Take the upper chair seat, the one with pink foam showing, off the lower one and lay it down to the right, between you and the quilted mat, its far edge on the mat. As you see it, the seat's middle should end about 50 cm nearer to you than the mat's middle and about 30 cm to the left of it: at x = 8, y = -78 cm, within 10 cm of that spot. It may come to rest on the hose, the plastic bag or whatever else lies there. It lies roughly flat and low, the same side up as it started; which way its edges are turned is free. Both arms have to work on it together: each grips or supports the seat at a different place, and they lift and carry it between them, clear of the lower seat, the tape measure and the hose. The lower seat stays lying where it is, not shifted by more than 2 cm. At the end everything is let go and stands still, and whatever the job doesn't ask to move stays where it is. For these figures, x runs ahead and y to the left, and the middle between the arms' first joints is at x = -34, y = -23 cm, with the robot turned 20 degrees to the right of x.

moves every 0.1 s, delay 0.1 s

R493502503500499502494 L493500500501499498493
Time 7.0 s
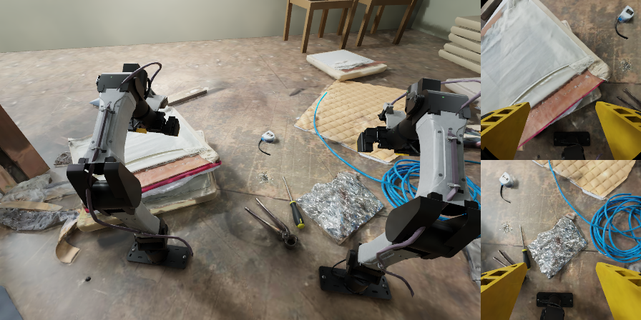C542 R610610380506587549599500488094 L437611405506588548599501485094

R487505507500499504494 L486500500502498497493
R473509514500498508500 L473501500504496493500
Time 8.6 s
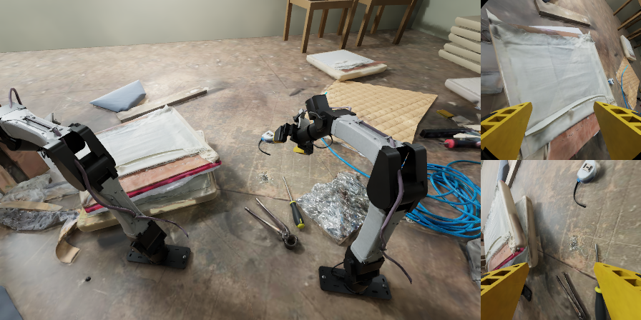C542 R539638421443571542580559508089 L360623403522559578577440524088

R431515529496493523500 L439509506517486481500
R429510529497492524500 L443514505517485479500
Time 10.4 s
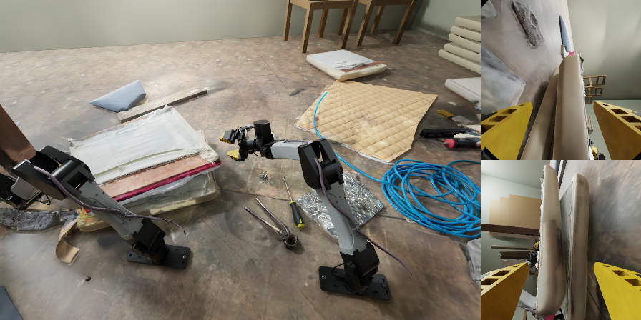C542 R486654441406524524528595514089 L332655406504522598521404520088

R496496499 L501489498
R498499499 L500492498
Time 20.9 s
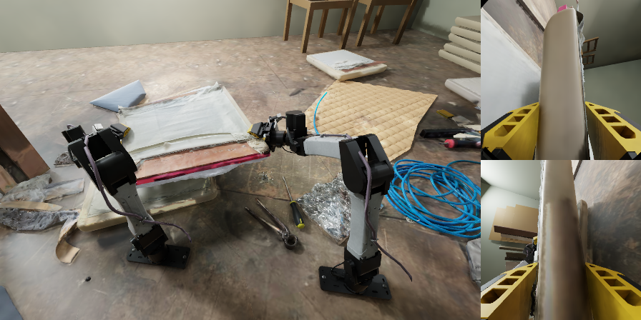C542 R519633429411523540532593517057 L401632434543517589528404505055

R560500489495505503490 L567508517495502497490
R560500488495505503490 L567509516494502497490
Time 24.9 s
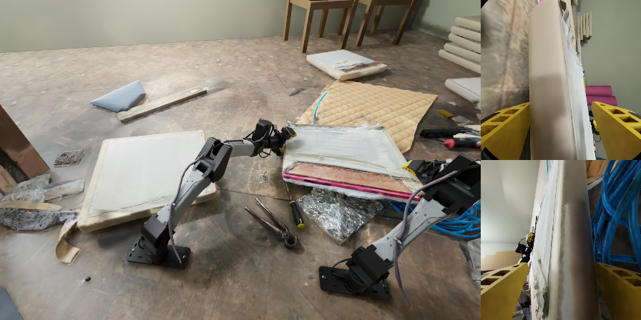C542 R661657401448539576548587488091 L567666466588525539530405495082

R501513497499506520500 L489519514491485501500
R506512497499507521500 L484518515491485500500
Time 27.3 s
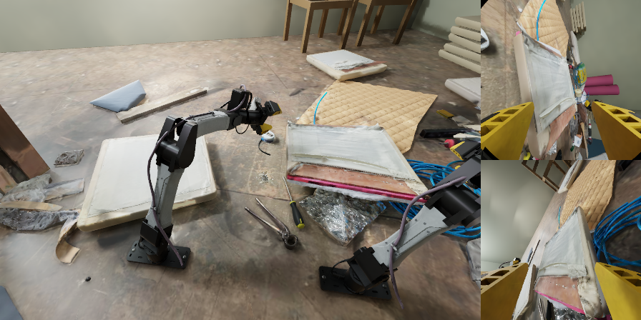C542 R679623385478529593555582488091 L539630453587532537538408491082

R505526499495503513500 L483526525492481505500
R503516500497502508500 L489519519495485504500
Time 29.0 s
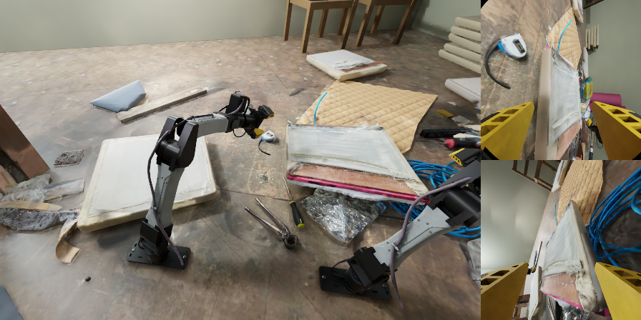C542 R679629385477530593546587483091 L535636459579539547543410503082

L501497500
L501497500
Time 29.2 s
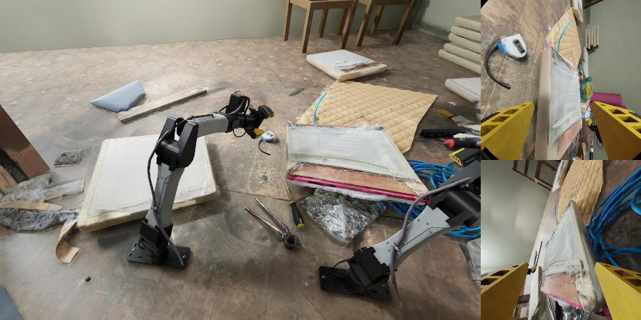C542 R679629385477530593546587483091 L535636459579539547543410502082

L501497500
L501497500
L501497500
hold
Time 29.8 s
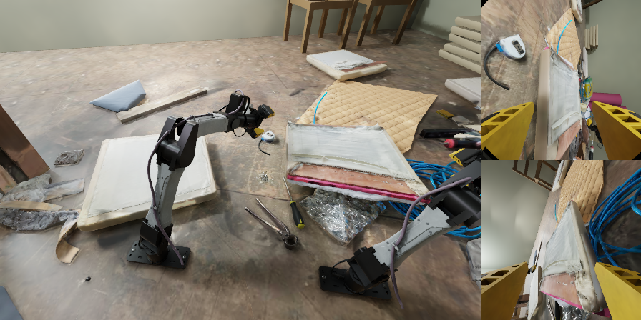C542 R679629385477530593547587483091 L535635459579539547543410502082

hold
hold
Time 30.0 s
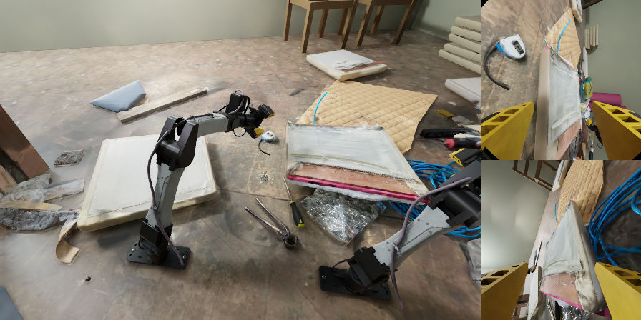C542 R679629385477530593547587483091 L535635459579539547543410502082

done
